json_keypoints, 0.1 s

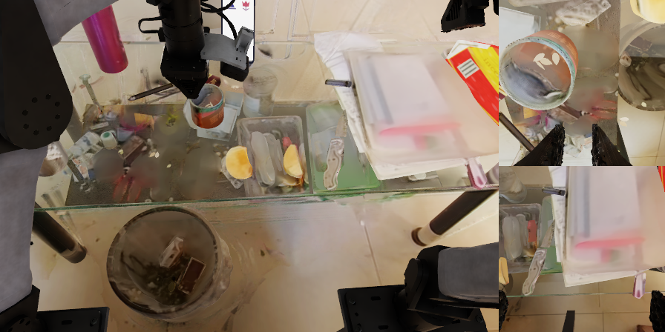R 275 -331 307, 48 -3 -88, -3 -100 1, 94. L 364 43 117, 2 -1 -100, -100 10 -2, 21. Camera -82 0 558, 54 -8 -84, -8 -100 5
{"right": {"points": [217.2, -327.9, 412.4, 276.7, -274.1, 306.5, 272.8, -388.0, 307.7]}, "left": {"points": [361.7, 44.9, 237.4, 343.6, 45.2, 117.1, 384.1, 41.3, 117.9]}}

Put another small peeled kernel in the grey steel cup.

{"right": {"points": [217.1, -327.9, 412.6, 276.5, -274.1, 306.7, 272.7, -388.0, 308.0]}, "left": {"points": [345.9, 55.8, 223.2, 324.5, 56.9, 103.3, 366.1, 56.1, 103.1]}}
